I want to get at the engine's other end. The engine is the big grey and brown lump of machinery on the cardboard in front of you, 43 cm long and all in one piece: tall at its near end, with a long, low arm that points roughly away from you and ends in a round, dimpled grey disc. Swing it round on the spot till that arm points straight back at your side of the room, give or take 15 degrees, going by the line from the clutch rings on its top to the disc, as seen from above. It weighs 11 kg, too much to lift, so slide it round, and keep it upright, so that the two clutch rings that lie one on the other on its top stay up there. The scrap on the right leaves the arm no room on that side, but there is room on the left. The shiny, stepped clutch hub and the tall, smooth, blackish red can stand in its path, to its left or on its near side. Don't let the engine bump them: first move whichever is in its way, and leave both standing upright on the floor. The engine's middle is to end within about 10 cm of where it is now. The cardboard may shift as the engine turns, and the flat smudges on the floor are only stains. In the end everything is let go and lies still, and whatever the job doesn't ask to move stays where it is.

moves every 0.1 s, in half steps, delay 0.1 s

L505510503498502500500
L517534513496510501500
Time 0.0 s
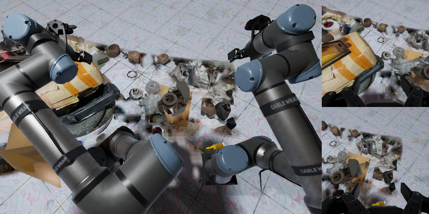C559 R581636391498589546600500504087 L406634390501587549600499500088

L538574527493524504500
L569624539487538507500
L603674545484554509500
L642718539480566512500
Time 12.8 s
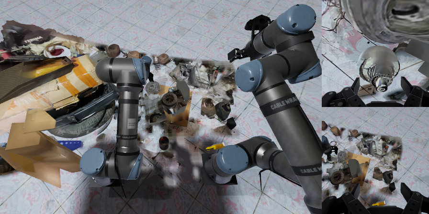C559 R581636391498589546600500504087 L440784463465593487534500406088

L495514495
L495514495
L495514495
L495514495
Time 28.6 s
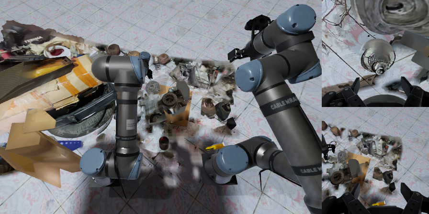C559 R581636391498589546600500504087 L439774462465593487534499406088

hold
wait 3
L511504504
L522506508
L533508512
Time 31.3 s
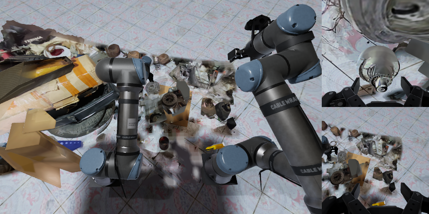C559 R581636391498589546600500504087 L440784462465593487534500406088

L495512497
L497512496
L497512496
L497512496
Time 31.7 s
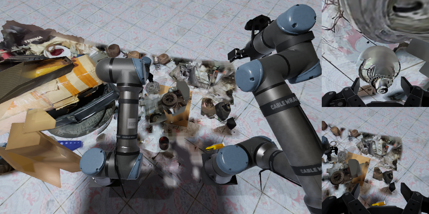C559 R581636391498589546600500504087 L440785462465593487534500406088

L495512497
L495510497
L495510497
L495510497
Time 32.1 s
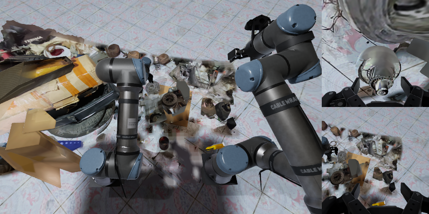C559 R581636391498589546600500504087 L440786462465593487534500406088

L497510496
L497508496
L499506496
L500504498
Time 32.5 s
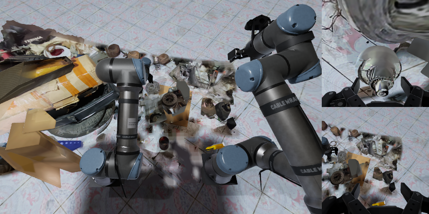C559 R581636391498589546600500504087 L439787462465593487534500406088

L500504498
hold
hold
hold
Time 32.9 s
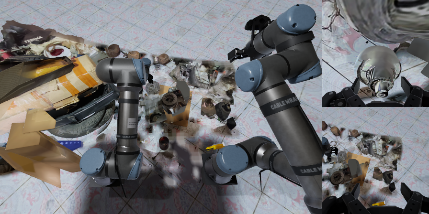C559 R581636391498589546600500504087 L439788462465593487534500406088

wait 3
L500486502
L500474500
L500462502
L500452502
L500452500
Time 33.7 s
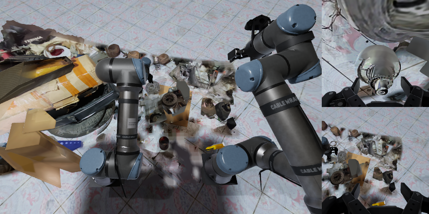C559 R581636391498589546600500504087 L439786462465593487534500406088

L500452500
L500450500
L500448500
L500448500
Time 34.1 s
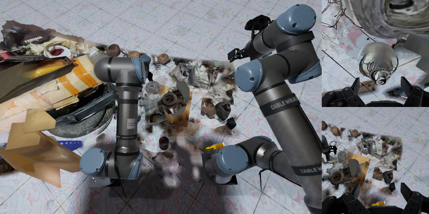C559 R581636391498589546600500504087 L439780462465593487534500406088

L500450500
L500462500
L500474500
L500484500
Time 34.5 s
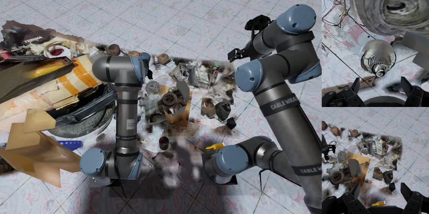C559 R581636391498589546600500504087 L439775462465593487534500406088

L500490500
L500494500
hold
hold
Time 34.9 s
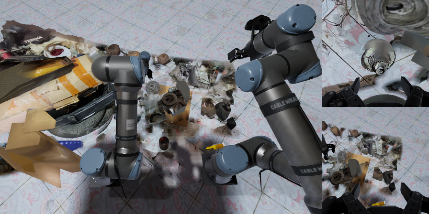C559 R581636391498589546600500504087 L439773462465593487534500406088

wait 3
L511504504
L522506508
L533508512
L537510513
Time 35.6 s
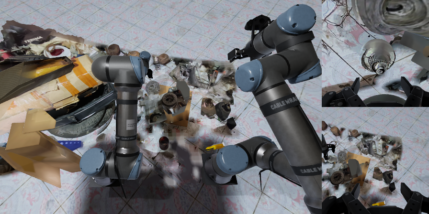C559 R581636391498589546600500504087 L440773462465593487534500406088

L526520509
L513526504
L502532500
L496536499
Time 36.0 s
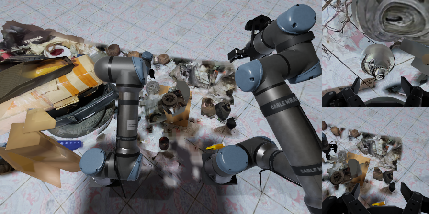C559 R581636391498589546600500504087 L443775463465593487534500406088

L493534497
L491534496
L491530496
L491528496
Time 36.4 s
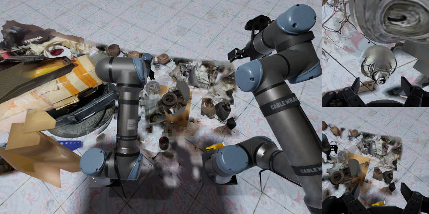C559 R581636391498589546600500504087 L442779463465593487534500406088

L491526496
L491524496
L493522495
L493522495
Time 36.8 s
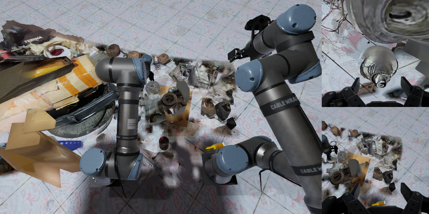C559 R581636391498589546600500504087 L441781463465593487534500406088

L493520495
L493518497
L493516497
L495516497
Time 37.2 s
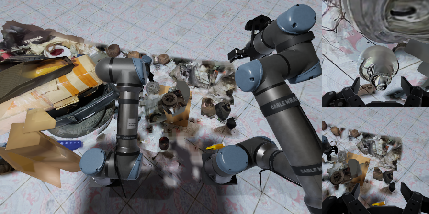C559 R581636391498589546600500504087 L441783462465593487534500406088

L495514497
L495514497
L495512497
L495512497
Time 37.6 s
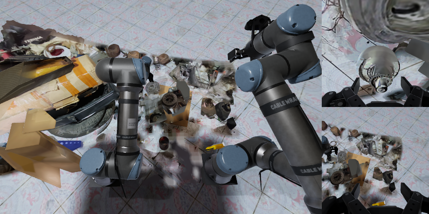C559 R581636391498589546600500504087 L440785462465593487534500406088

L495512497
L497512496
L497512496
L497512496
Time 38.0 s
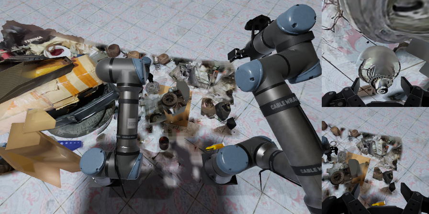C559 R581636391498589546600500504087 L440786462465593487534500406088

L497512496
L495512497
L495512497
L495510497
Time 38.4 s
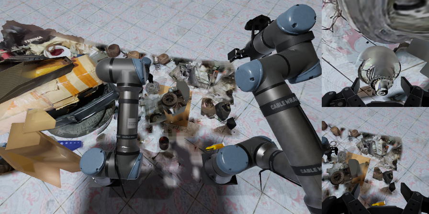C559 R581636391498589546600500504087 L440787462465593487534500406088

L498508498
L498506498
L500504498
hold
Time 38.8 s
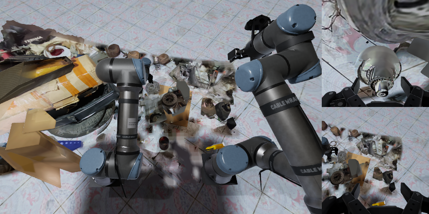C559 R581636391498589546600500504087 L439787462465593487534500406088

hold
hold
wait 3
L500500500500500500460
L500500500500500500460
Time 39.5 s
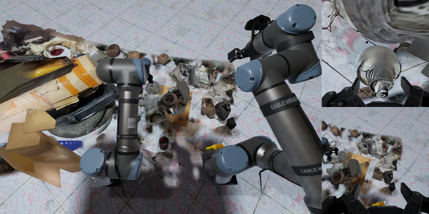C559 R581636391498589546600500504087 L439788462465593487534500406088

L500500500500500500460
hold
L500500500500500500460
L500500500500500500460
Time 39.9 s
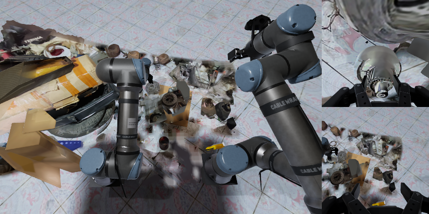C559 R581636391498589546600500504087 L439788462465593487534500406056

L500500500500500500460
L500500500500500500460
L500500500500500500460
hold
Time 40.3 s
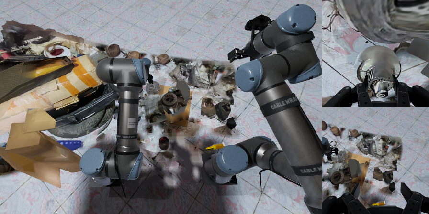C559 R581636391498589546600500504087 L439788461465593487534500406053

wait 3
L500488500
L500476500
L500464500
L500460502
L501466504
L501476504
L500484502
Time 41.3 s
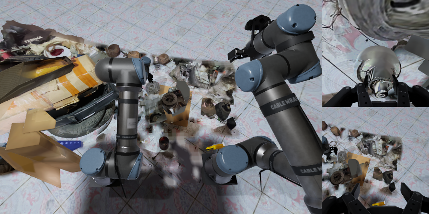C559 R581636391498589546600500504087 L439785461465593486534499406053

L500490502
L500492502
L500492502
L500494502
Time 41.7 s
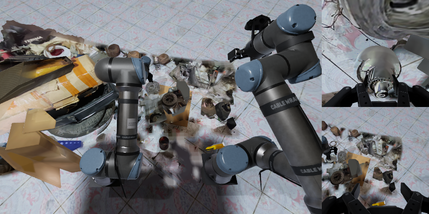C559 R581636391498589546600500504087 L439783461465593486534499406053

L500496502
hold
hold
hold
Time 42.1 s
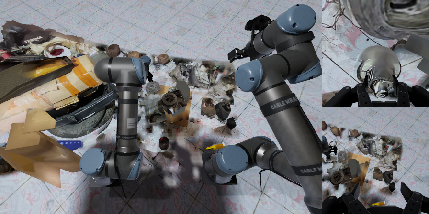C559 R581636391498589546600500504087 L439783462465593487534500406053

hold
L494500509
L486500519
L479500529
L473502536
L471504538
L469504541
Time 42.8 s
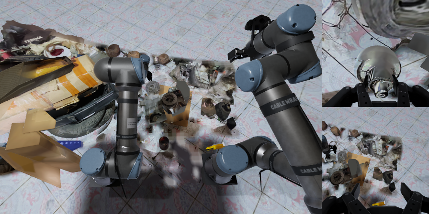C559 R581636391498589546600500504087 L437782465465593487534500406053

L469504539
L469504539
L469504539
L469504539
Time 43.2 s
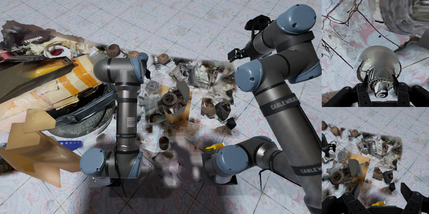C559 R581636391498589546600500504087 L434782469465593487534500406053

L469504539
L467504539
L467504539
L469504539
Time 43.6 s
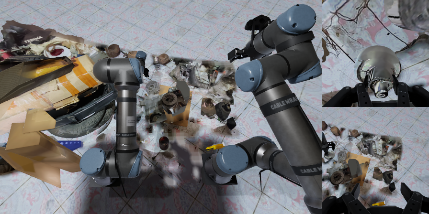C559 R581636391498589546600500504087 L431782474465593487534500406053

L471512537
L473518536
L477520529
L482526522
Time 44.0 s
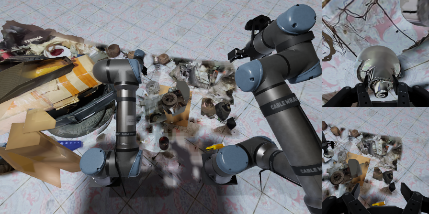C559 R581636391498589546600500504087 L427783478465593487534500406053

L485530517
L490528510
L491526506
L495520503500500500527
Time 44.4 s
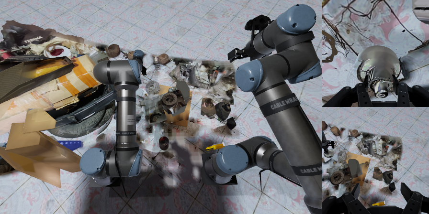C559 R581636391498589546600500504087 L426786481465593487534500406053

L495514503500500500527
L496510501500500500527
L496506501500500500527
L498506500500500500521
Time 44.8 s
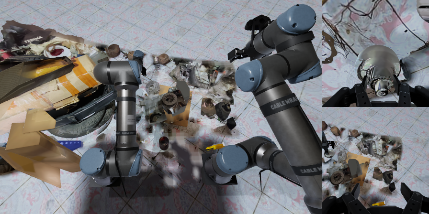C559 R581636391498589546600500504087 L425787481465593487534500406065

L498506498500500500506
L498506498
L500506498
L500504498
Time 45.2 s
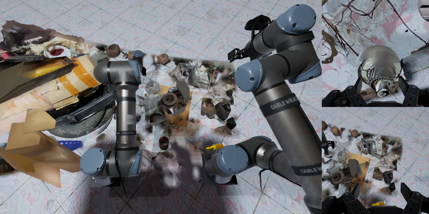C559 R581636391498589546600500504087 L425787481465593487534500406079

hold
hold
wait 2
L504488501500500500509
L509476502500500500509
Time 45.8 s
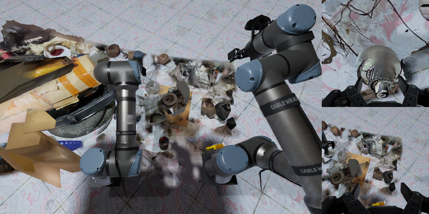C559 R581636391498589546600500504087 L425788481465593487534500406079

L513466505500500500509
L516460507500500500508
L516454509
L516450511
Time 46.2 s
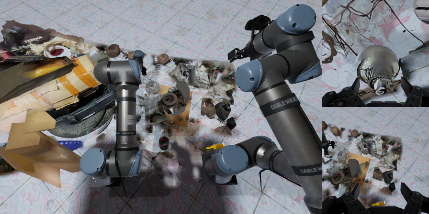C559 R581636391498589546600500504087 L426786481465593486534499406087

L519448513
L519446513
L521446512
L521446512
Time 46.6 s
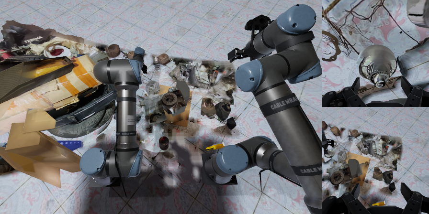C559 R581636391498589546600500504087 L428780481465593486534499406087

L518450511
L514460509
L510472508
L507480507
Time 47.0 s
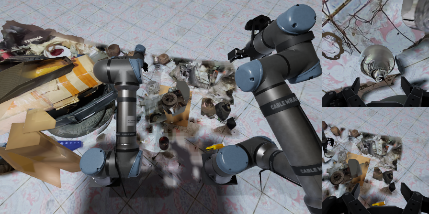C559 R581636391498589546600500504087 L430776482465593486534499406087

L505486507
L505488505
L503490505
L503492505
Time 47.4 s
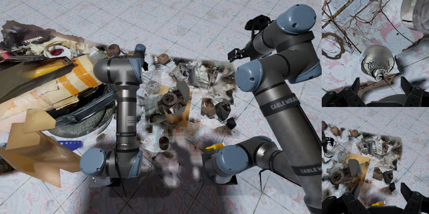C559 R581636391498589546600500504087 L430774482465593486534499406087

L503494504
L500496502
hold
hold
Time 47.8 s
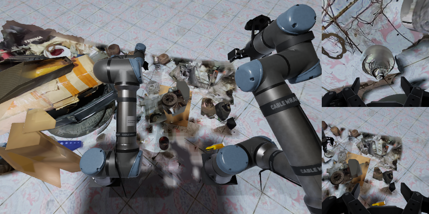C559 R581636391498589546600500504087 L431773483465593487534500406087

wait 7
L502502498500498500500
L505500493502492502500
L509496484506484501500
L513492473510474500500
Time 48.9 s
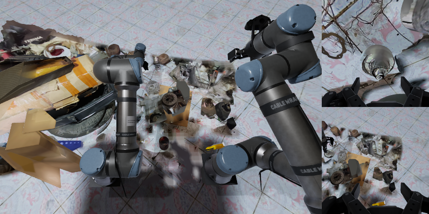C559 R581636391498589546600500504087 L430773483465593487535500407087

L521486461515464501500
L527482450518454500500
L530480437522444500500
L534478426524436499500
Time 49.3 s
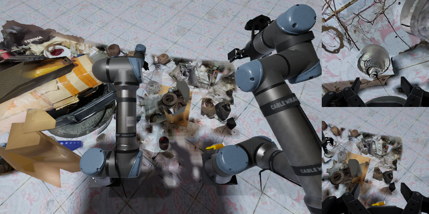C559 R581636391498589546600500504087 L432772478466593487548505412087

L536476415526428499500
L538474407527424501500
L539474398527420501500
L540474394527418501500
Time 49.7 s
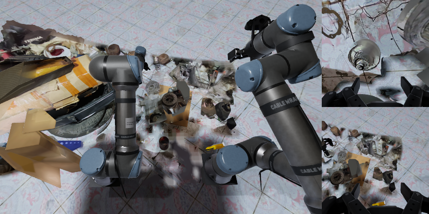C559 R581636391498589546600500504087 L436770470470595488568512427087

L539474390524418499500
L539476388524418499500
L537476389522420500500
L533478391520424500500
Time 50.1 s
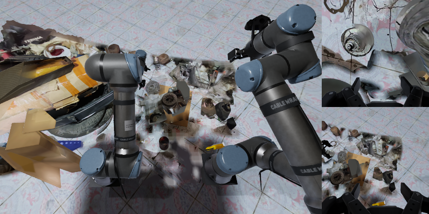C559 R581636391498589546600500504087 L441767456474596488590519460087

L531480398518430498500
L528482407516436499500
L524484418514446499500
L519488433512456500500
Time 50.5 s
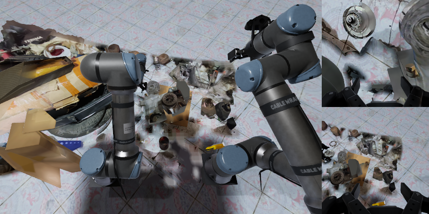C559 R581636391498589546600500504087 L444765443478597488597521490087

L515490452508468500500
L510494469506480499500
L507496482502488500500
L505498493502494500500
